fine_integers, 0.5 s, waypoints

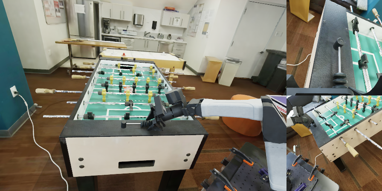R 537 193 144, 61 57 -55, 79 -47 39, 52. Camera 162 610 607, 64 -60 -47, -63 -76 11
53680,19292,14443,-21638,-15464,-14190,5242

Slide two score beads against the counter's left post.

55311,20083,14641,-21758,-15385,-14596,4613
